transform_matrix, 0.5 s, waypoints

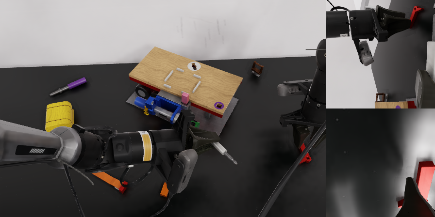R 339 -294 27, -22 -2 -97, 6 -100 1, 31. L 294 -63 109, 26 -92 -30, -28 23 -93, 12. Camera 14 19 567, 62 2 -78, -1 -100 -3
right matrix: 0.973 0.062 -0.224 0.339 0.058 -0.998 -0.023 -0.294 -0.225 0.009 -0.974 0.027; gripper: 0.031
left matrix: -0.925 -0.276 0.261 0.294 -0.328 0.231 -0.916 -0.063 0.193 -0.933 -0.304 0.109; gripper: 0.012

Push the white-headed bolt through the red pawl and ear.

right matrix: 0.966 0.071 -0.250 0.337 0.069 -0.997 -0.016 -0.291 -0.251 -0.002 -0.968 0.013; gripper: 0.032
left matrix: -0.927 -0.274 0.255 0.294 -0.319 0.224 -0.921 -0.063 0.196 -0.935 -0.295 0.109; gripper: 0.000
